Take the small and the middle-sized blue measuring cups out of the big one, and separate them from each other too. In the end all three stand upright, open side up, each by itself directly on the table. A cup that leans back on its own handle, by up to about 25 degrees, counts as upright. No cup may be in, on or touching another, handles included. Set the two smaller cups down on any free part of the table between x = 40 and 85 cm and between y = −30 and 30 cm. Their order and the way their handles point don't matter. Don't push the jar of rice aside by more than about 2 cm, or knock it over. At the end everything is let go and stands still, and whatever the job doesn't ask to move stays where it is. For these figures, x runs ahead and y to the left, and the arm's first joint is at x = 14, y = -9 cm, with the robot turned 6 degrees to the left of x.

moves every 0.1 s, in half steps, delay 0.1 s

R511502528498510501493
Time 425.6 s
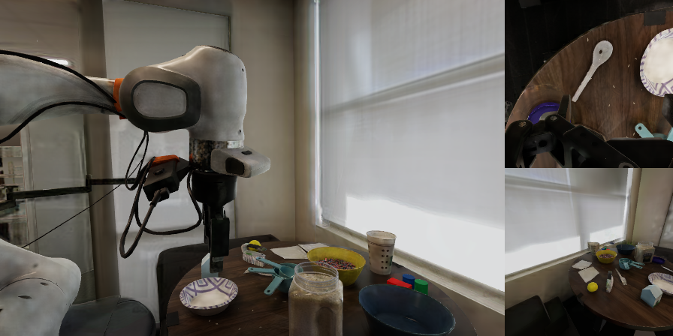C502 R483549359491598518472480594088e371493333

R522506556496518501493
R531508576494524502494
R536514591494528502492
R539518597492532502492
R542520598494534502492
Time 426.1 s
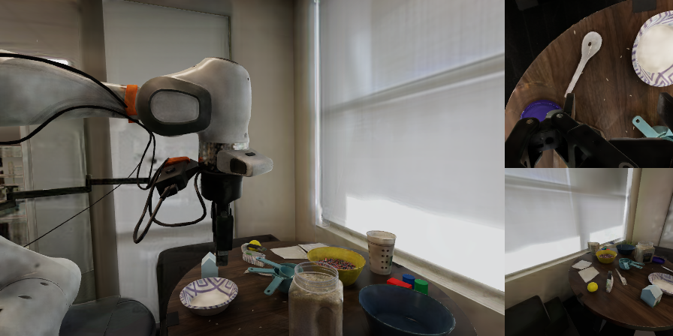C502 R486550369492598516482483597077e374492336

R535516577496528501500
R535518577496528501492
R538518578497530503492
R541520590495532504494
R535516577497526503500
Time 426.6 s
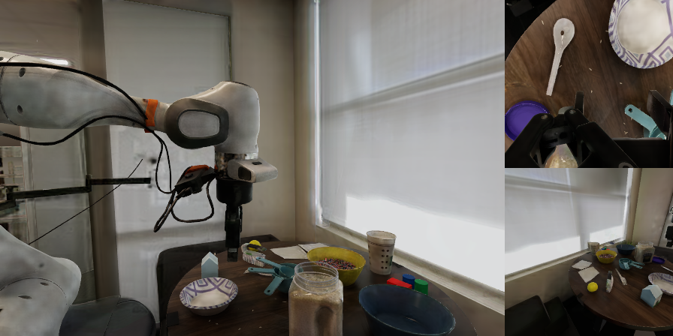C502 R491555383494599513498487599064e380488340

R538518580497528503492
R540520584497530503492
R542524592497532503494
R536518579497526505500
R538522580497528505492
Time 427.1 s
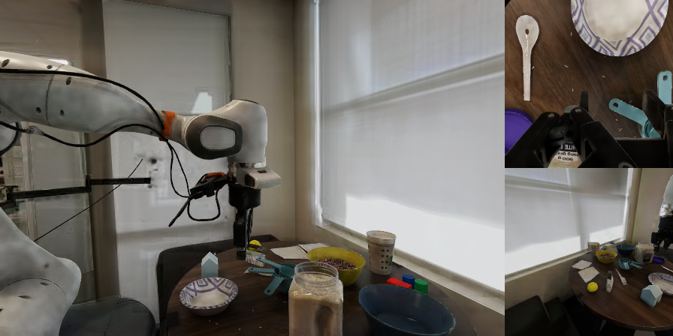C502 R496561396494599510514491599056e388486345

R540524584497530505492
R542526592497532505494
R536522581497526505500
R537522583497528505495
R540524586498530507495
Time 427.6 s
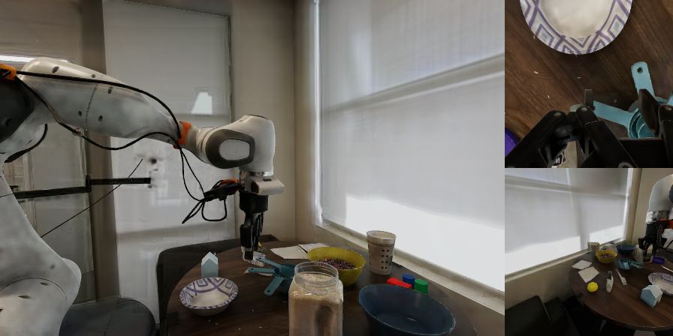C502 R501567408493599507530495595048e398484351

R542524592498532507495
R537520583499526504500
R535518577499524504500
R532512567499522504500
R530508560499522503500
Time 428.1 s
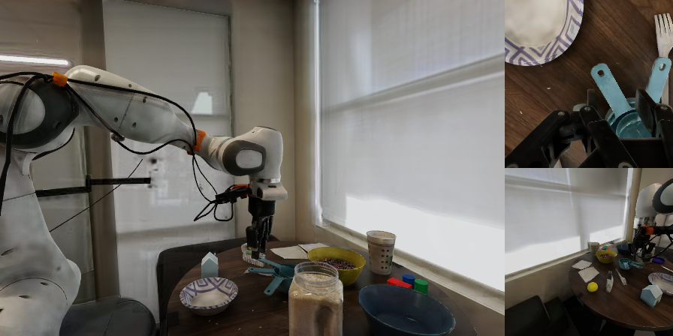C502 R506572421491599507544498590043e409484356

R528504554499518503500
R525502546499516503500
R523500539498512501500
R521500533498512501500
R518500530498510501500
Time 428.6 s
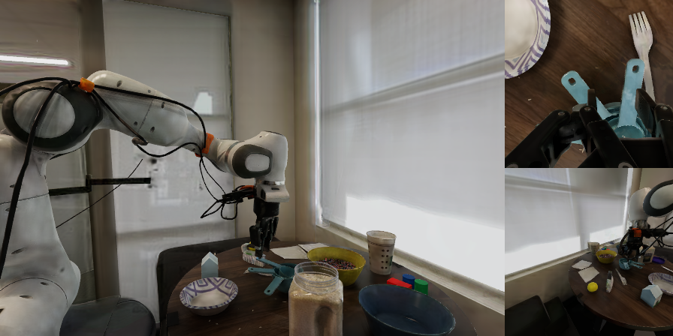C502 R508574428489599507551499586043e416485359

R517500528497510499500
R517500528497510499500
R516498524497508499500
R514496518497506499500
R513496513
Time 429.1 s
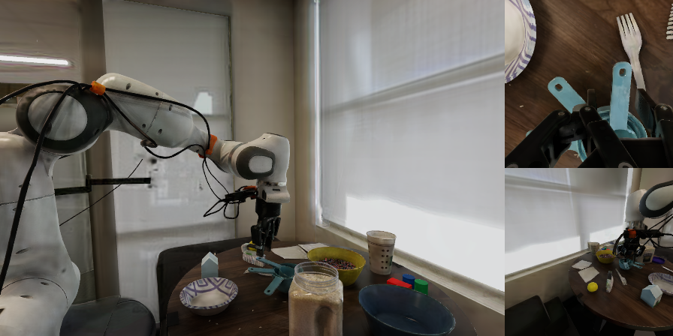C502 R509575431489599508555500584043e418485360

R511494509
R511494509
R511494507
R509496508
R504498505
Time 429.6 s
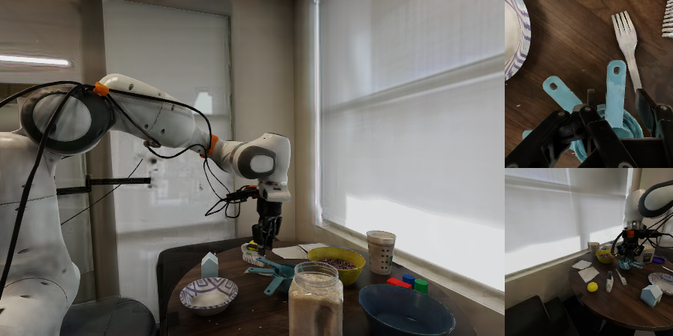C502 R511575432490599507556500583043e419485361

hold
hold
hold
hold
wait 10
R498514501499500498500
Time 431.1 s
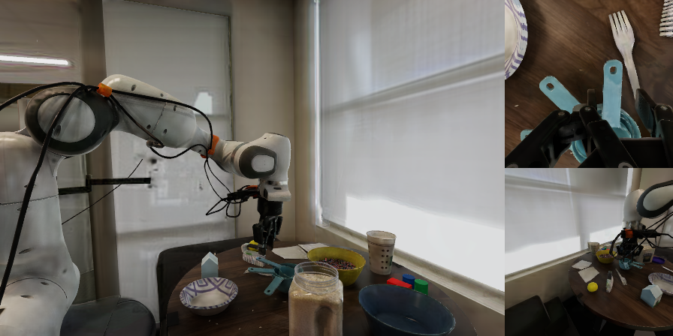C502 R511575433490599507556500583043e420486361

R499528503499500496500
R499538503
R497546505498500494500
R501544508498502494500
R502540508500502494500
R504536507500502494500
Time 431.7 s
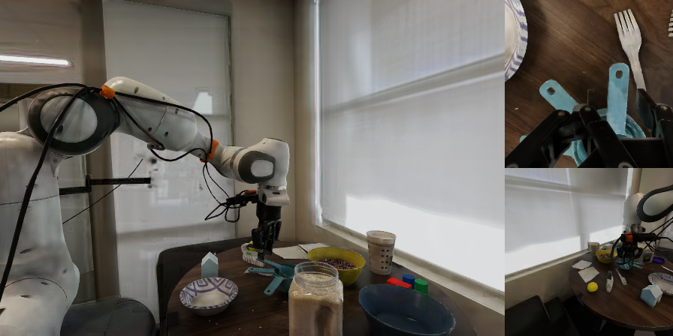C502 R510579433490599505556502583043e421486362

R506534506502502493500
R506532504
R504532505
R504526505
R504522507
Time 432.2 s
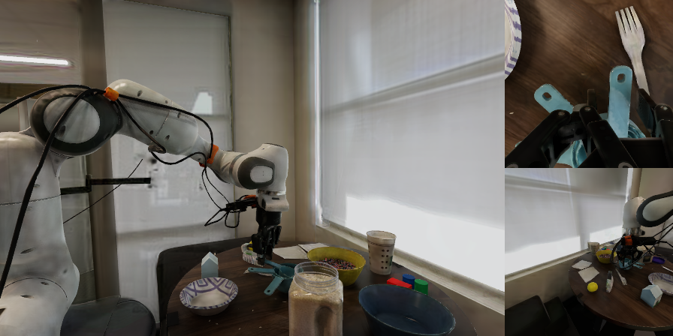C502 R510582433490599504556502583043e421486362

R504518507
R504514507
R504514507
R504514507
R501512504
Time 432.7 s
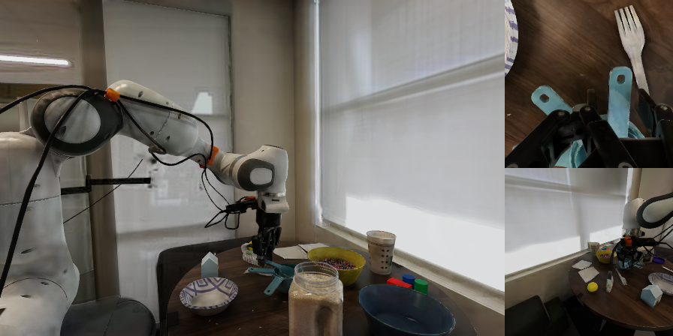C502 R511584433491600505556501583043e421486362

R501508502
R500504500
hold
hold
hold
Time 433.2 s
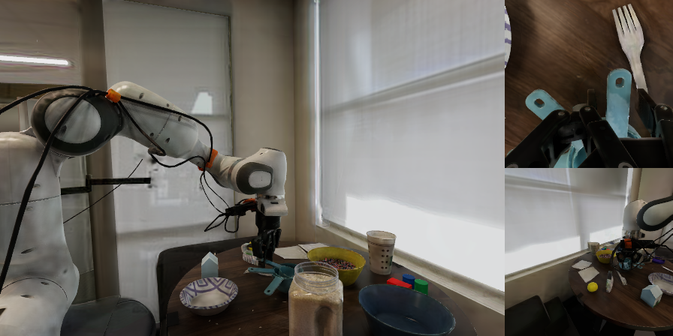C502 R511585434493600505557500582043e421486362

hold
R500498500500500500460
R500498500500500500460
R500498500500500500460
R499498498500500500469
R499498498500500500477
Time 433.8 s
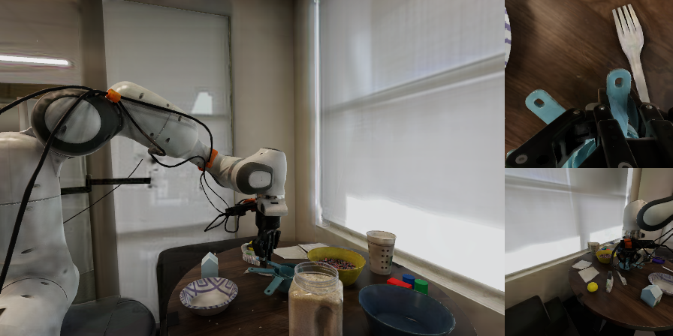C502 R511585434493600505557500582022e421486362

R500498500500500500478
R500498500500500500478
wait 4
R499484498
R499470498
R499426498
R499386498
R497402499
R497432499
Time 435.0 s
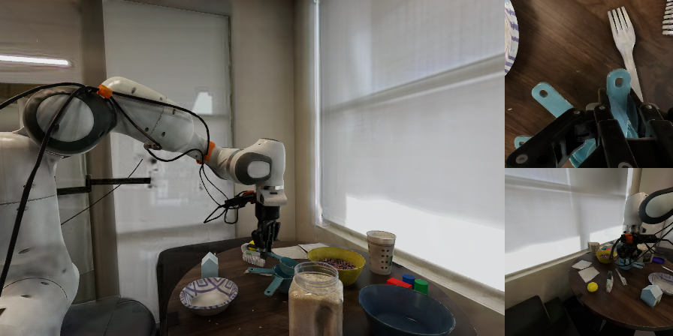C502 R511576434494600506557498582022e419485361

R497472497
R497496497498500507490
R499504496498500507490
R502502499498500507490
R505500503
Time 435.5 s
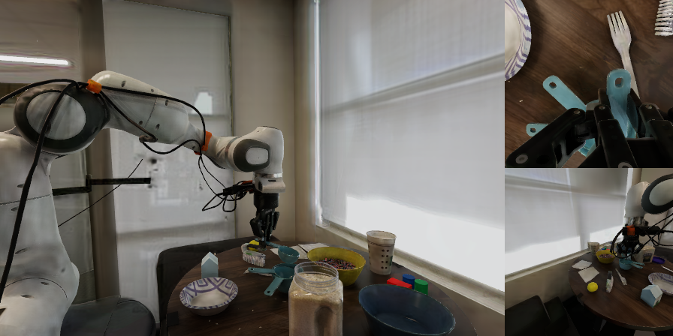C502 R510570433494600505557499582022e417485360

R506498504
R504498505
hold
hold
hold
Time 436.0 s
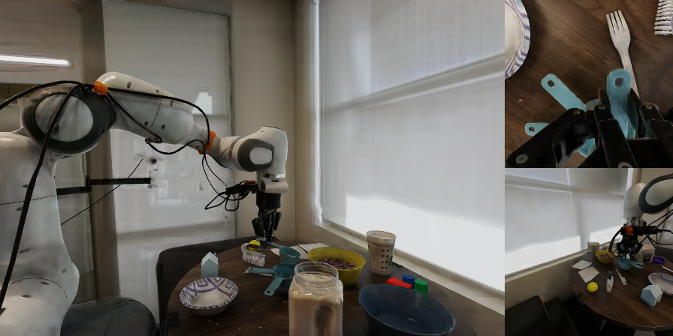C502 R511570434492600505557501582022e419485361

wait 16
R497502499
R476500518499506496490
R456496539498514492490
R447494551497516490490
R440498561496518487490
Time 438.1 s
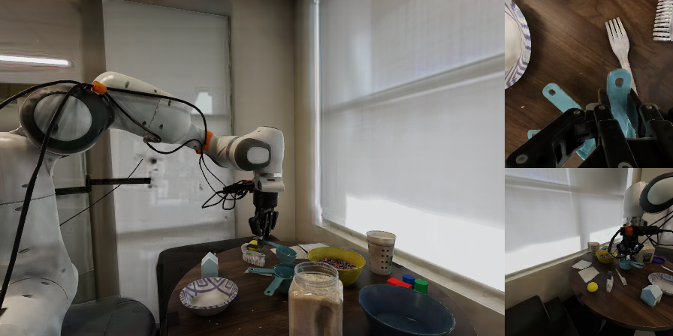C502 R508570436492600504559501581022e418485361

R441506565495520485490
R443514565493522483490
R465514547493518485490
R467520546493518483490
R468526550493520483490
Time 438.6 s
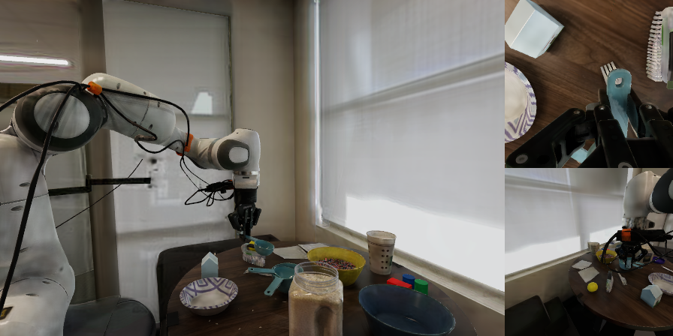C502 R494570448497600501568501573022e413485362

R460532559492522482490
R470526550495516485490
R469534554495514485490
R472540555493516485490
R466550564493520485490
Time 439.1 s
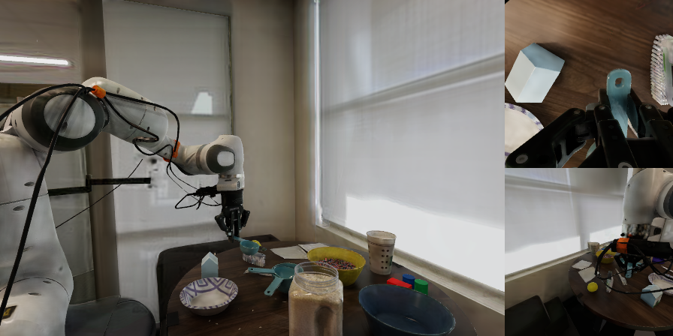C502 R485574455503600496577500564022e411485363

R476542556494514487490
R479552557494516489490
R484558554496516489490
R486560553496516489490
R486558553496514489490
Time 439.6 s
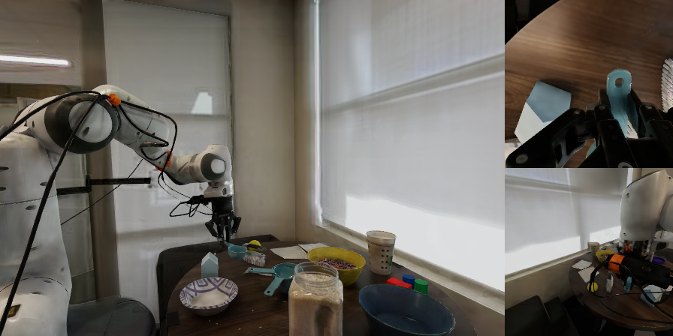C502 R477582462507599490584499555022e414486367

R491554545497510490490
R500546538499508492490
R507540534500506494490
R510534530503504495490
R511528528503502495490
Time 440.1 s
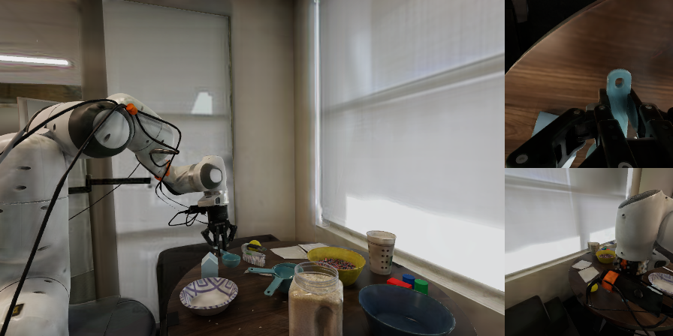C502 R474590465509599486587499549022e418487371

R509524529503500495490
R509522527503500495490
R509524527503498495490
R509524527504498494490
R510520524504498494516
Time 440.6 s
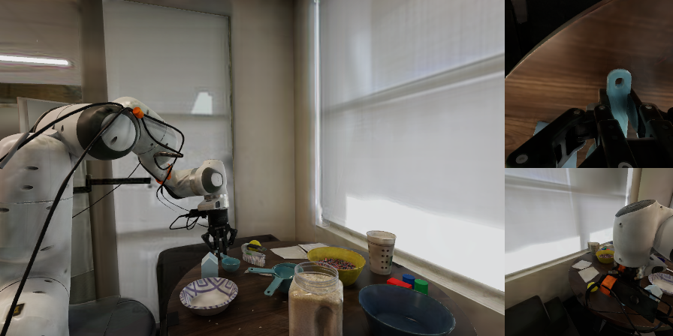C502 R474594466509598485588499547022e420488372

R509514522505498496516
R509510520503496497516
R509508520505496496509
R509508520505496496500
R506508519
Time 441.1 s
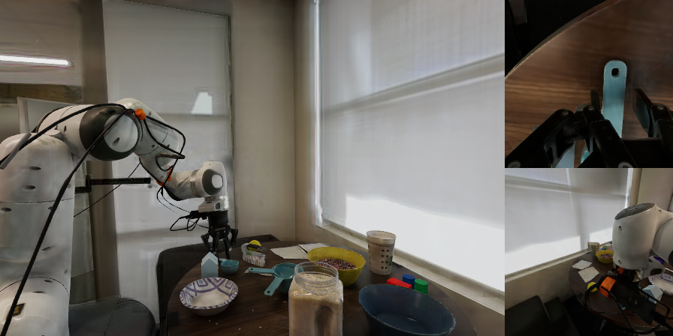C502 R474595467510598486588498547038e421488373

R504506511
R502504508
R503500503
R504498501
R504496499
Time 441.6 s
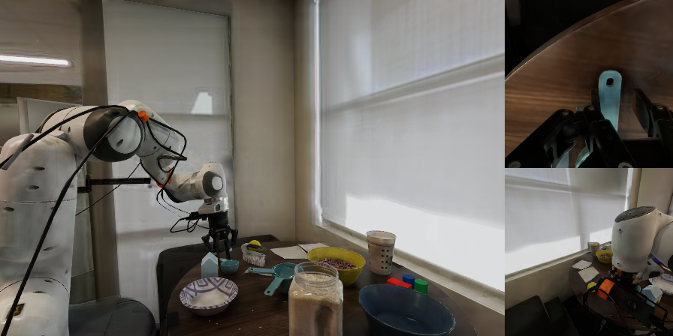C502 R474596469511599487587496549038e421488374

R502496499
hold
hold
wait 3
R506466492500496500500
R512432484501490502500
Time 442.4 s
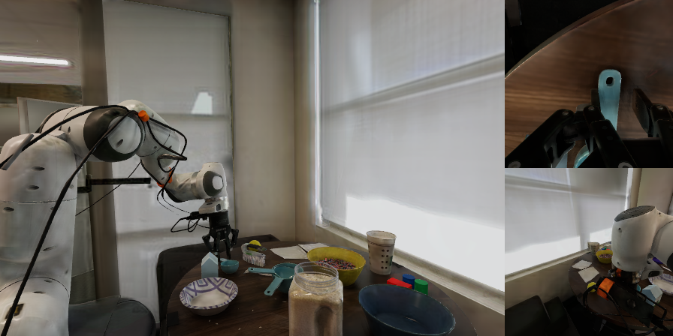C502 R475596469512599488587496548038e421488373

R522416464504474505500
R528412443505458509500
R532426423506450513500
R536442409506446513500
R519468422504458511500
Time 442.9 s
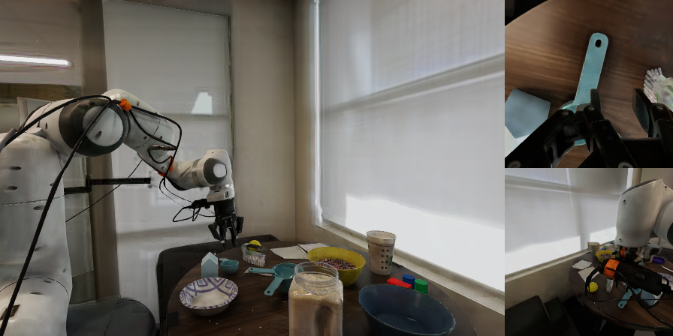C502 R482583465512599494578495563038e416486368

R519476421504458511500
R519482422504452513500
R511488438504462511500
R520486431504460513500
R522486426505454515500
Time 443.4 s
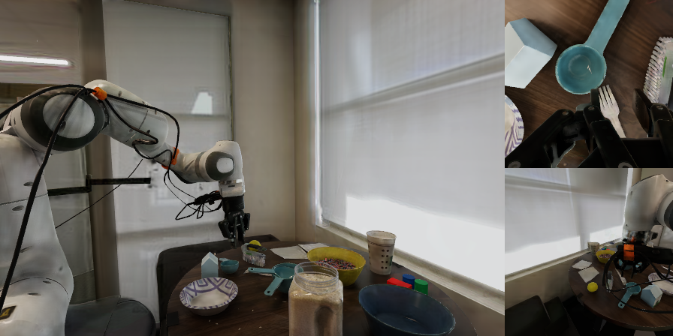C502 R489577453508600498560497580038e411485362

R512490439504462513500
R517488429505460515500
R520488424506454517500
R510492438505462515500
R516492432503460516500
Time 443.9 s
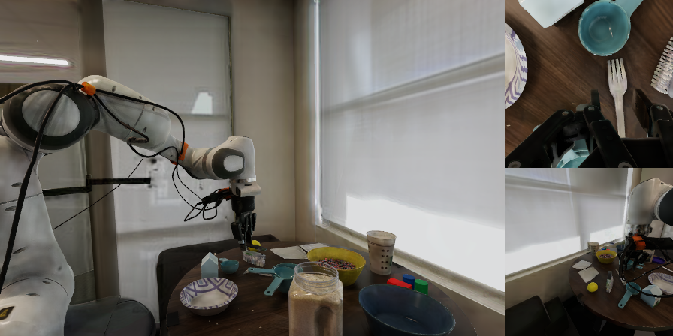C502 R497575443502600501540498592038e410484360

R519492429503454516500
R510492446502462514500
R514492445503462516500
R515490449503462516500
R516492453503462516500
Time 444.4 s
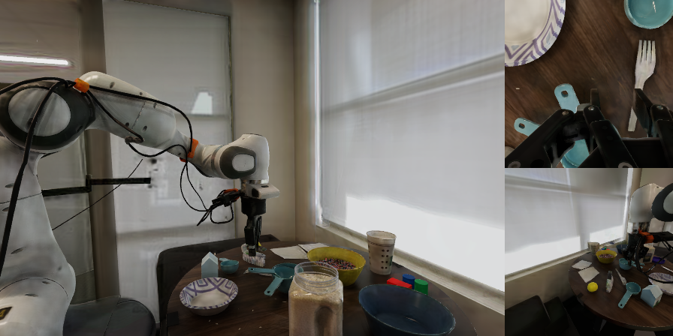C502 R502575431497600500520500598038e411484358

R512494467505472515500
R510498474504474513500
R508500479502476514500
R507502481502478514500
R507500481502480514500
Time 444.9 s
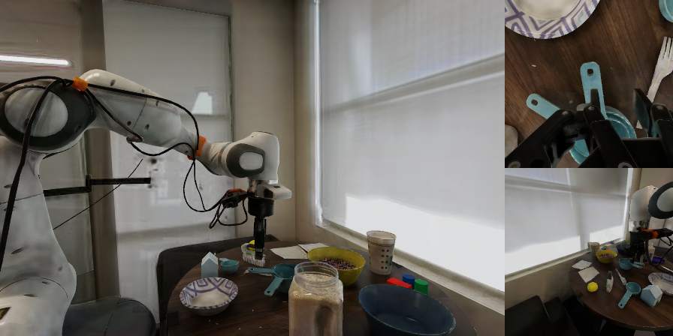C502 R506574424493600499505501600038e413484358

R507500483502482512500
R507500483502482512500
R505500484501484510500
R507500483501484510500
R504500486503486510500
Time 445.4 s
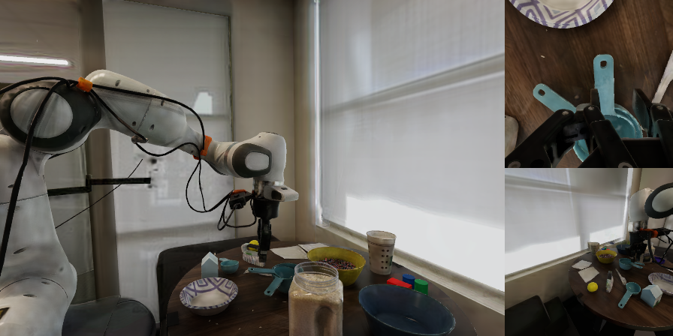C502 R508575421490600499497501600038e415484358

R501498489502488508500
R498498494502492508500
R497498497502494508500
R495498497502494508500
R495498497502494508500
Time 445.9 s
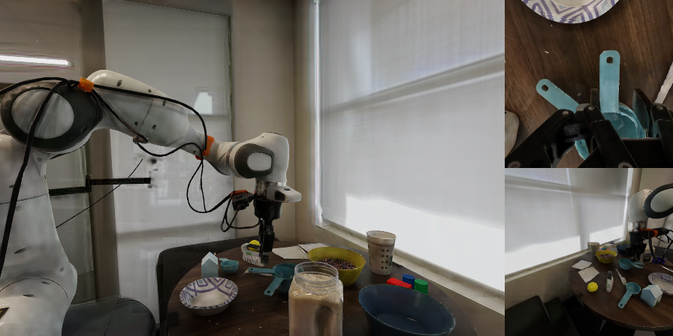C502 R509575420489599498494501600038e416485358

R496498499502496506500
R496498501
R497498503
R497500505
R497500505
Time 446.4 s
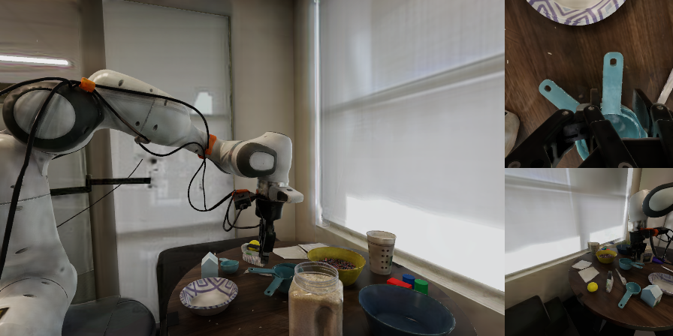C502 R508575419487599499492500600038e417485358

hold
hold
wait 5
R499516498
R501530497
R501540497
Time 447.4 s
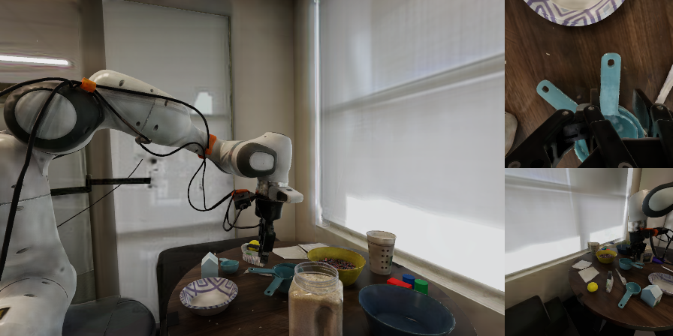C502 R508575420486599499491500600038e417485358

R501544497
R504540499
R504536499
R504530499502500493500
R504530499502500493500
